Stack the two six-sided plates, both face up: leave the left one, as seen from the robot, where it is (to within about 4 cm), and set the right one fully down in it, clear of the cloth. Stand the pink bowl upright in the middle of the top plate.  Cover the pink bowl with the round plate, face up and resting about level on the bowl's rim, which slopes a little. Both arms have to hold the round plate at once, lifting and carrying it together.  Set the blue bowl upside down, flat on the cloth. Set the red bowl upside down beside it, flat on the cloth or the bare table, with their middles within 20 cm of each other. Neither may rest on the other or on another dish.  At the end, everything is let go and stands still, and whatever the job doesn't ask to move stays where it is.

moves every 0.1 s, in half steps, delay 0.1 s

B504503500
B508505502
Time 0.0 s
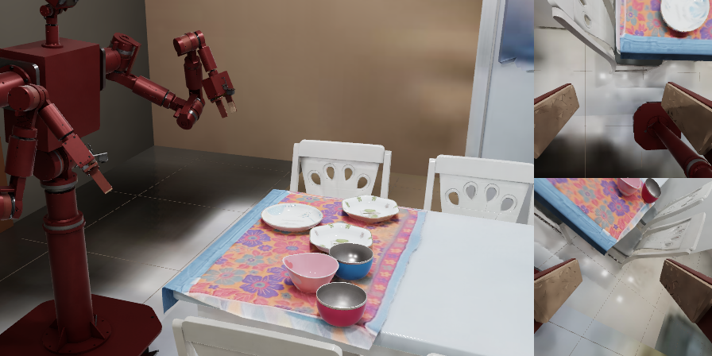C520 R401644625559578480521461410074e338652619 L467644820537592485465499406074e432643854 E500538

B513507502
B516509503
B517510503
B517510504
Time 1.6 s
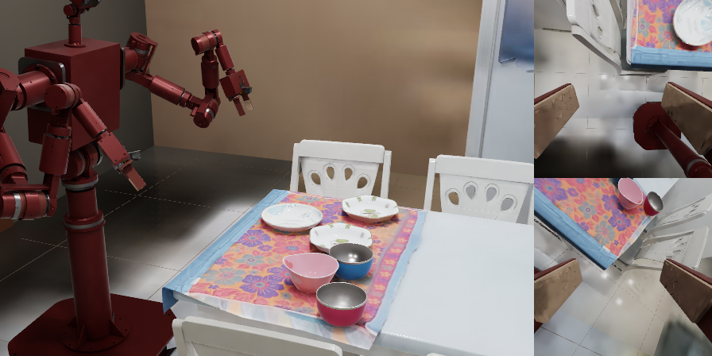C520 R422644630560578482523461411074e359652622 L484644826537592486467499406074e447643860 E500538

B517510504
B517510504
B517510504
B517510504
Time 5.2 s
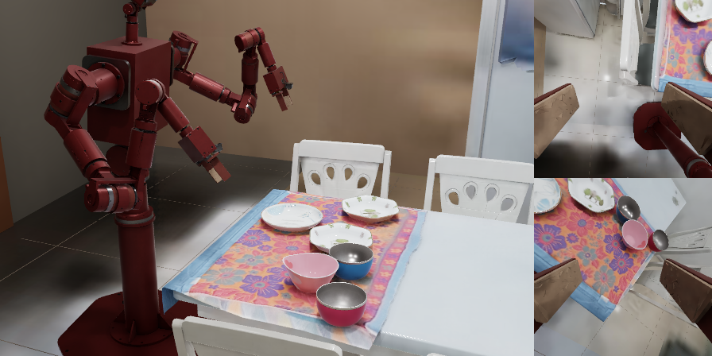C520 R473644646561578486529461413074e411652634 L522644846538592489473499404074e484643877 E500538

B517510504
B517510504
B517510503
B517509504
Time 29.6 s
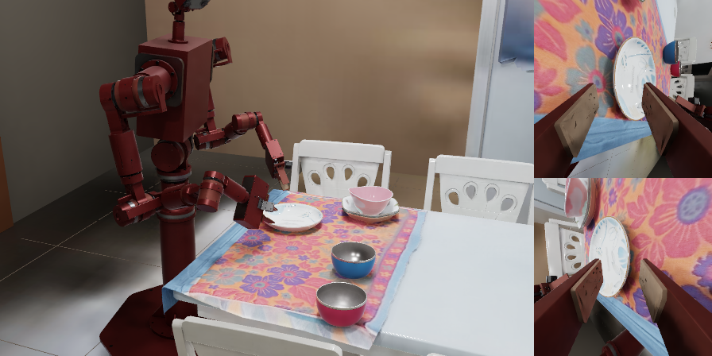C520 R507693697556563554477575437033e413681693 L518693762534563430499426433037e457678866 E469553

R516530518500500500494 L510530481500500500489
R523540523500500500494 L513542472499500501489e527496506
R527544527500500500494 L516544467500500500493e535494503
R528542529500500500495 L520542469501500499495
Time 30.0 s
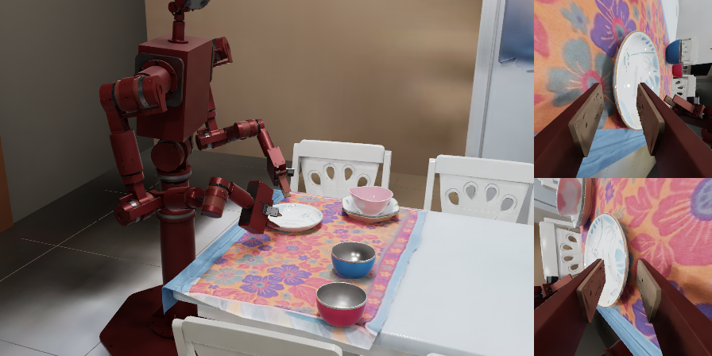C520 R511700701556562554477575437027e413680695 L520700757534563430500426433026e459678865 E469553

R524532524 L514530471
R519522518 L511520477
R513516515 L508514482e527494500
R511514512 L506512486e531494505
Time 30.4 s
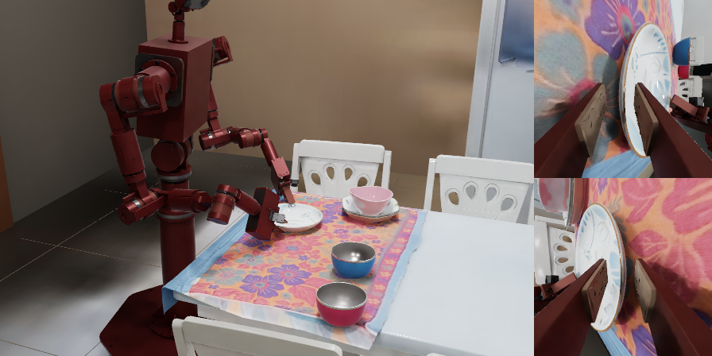C520 R515706705556563554477575437024e414680699 L523706752534563430500426433023e463677863 E469553

R507508507500500500476 L506506495501500499477
R503502503500500500476 L503500497500500500477
R500500500500500500494 L500500500500500500493
R500500500500500500494 L500500500500500500493
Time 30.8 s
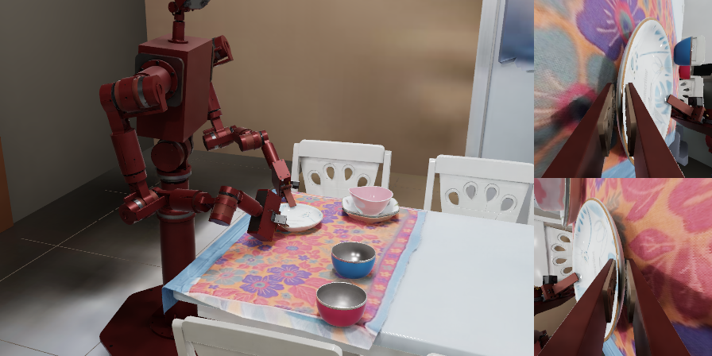C520 R516708706556563554477574437007e415680700 L524708750534563430499426433008e466676863 E469553

R500500500500500500494 L500500500499500501493
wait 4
R500492500 L500492500
R500482500 L500484500
R500464500 L500464500
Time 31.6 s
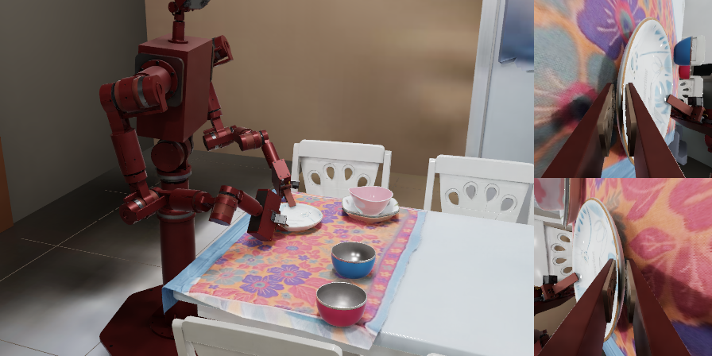C520 R516707706556563554477574437007e415680699 L524707750534563430500426433008e467676863 E469553

R500448500 L500448500
R501442499 L501442499e537488502
R501442499 L501442499e542486503
R500458500 L501458499
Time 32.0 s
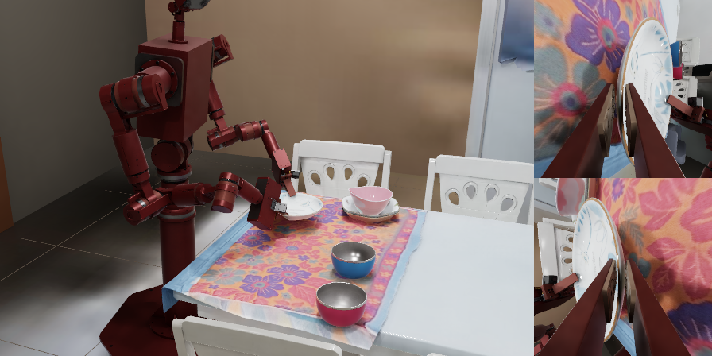C520 R516698706556563554477574437007e418680699 L524698750534563430500426433008e470674863 E469553

R500474500 L501474501
R500490500 L500488500
Le511496503
Le510498505
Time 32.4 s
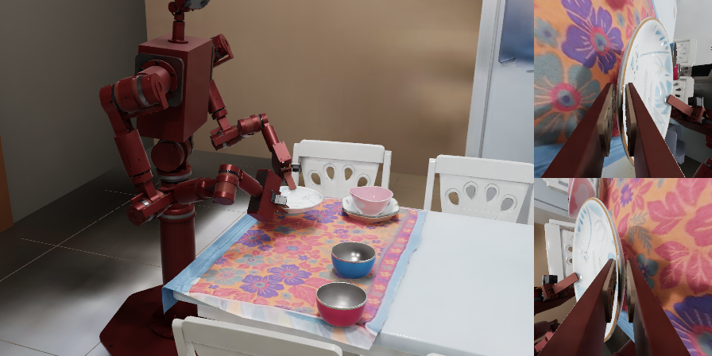C520 R516692706556563554477574437007e421680698 L524692751534563430500426433008e474673863 E469553

hold
hold
hold
R508494503 L510496502
R517490504 L517490504
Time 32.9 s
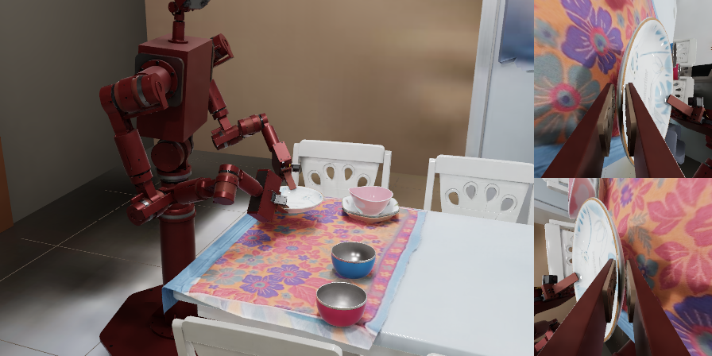C520 R517692706556563554477574437007e422679698 L524692751534563430500426433008e475673863 E469553

R536478508 L535478509
R550470511499500501494 L552470513
R570458515 L571460517e573466513
R584450519499500501494 L584452519499500501493e583456515
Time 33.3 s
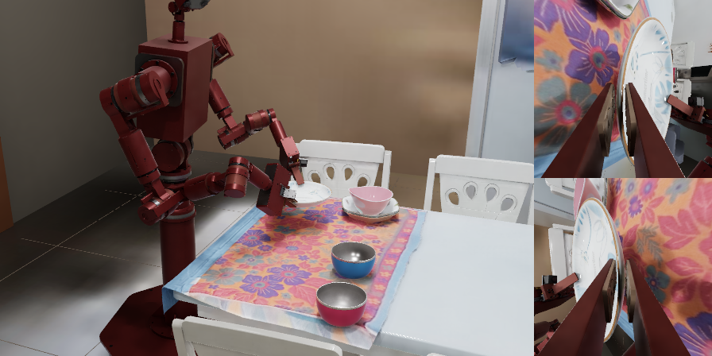C520 R525686708556564553476574437007e431677697 L532687752534563430500426433008e482669864 E469553

R595452523 L595454520
R598460523500500503494 L599464521500500503493
R602476524 L602478524
R605488525500500503494 L605490525498498504493
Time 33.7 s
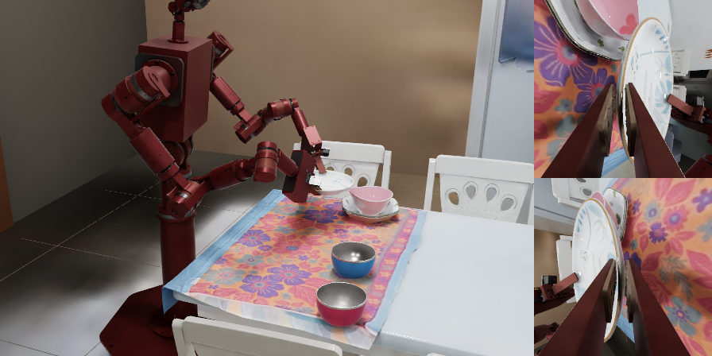C520 R545679713554565553475573436007e449669697 L552679757532564430501426433008e497660866 E469553

R605496525 L605498525
R605496525499500501494 L605498525
R603496526498500504494 L605498525498500504493
R605494525 L605498525
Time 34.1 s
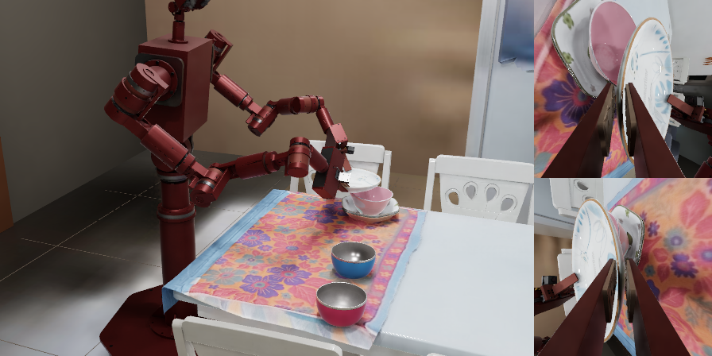C520 R567678718553567553473572436007e464658696 L574679762531564430503425433008e507651867 E469553

R584508519 L585510521
R563520514499500501494 L563522514499498501493
R532530506 L532530506
R510532502 L508532500
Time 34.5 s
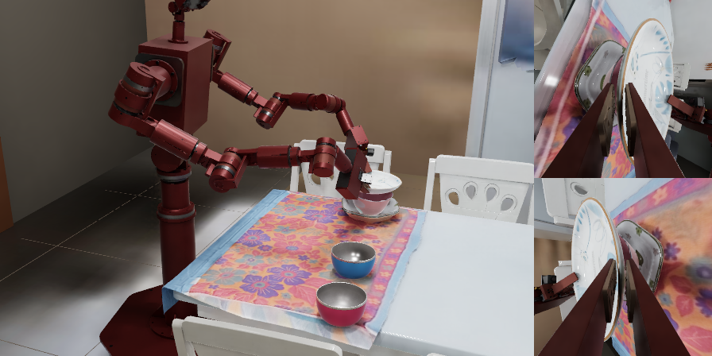C520 R582682722551568553472571435007e475647694 L590683767531564430504425434007e513643863 E469553

R500528500 L500528500
R500518500 L500518500
R500508500500500500514 L500508500499500501514
R499502499500500500514 L499502499500500503513
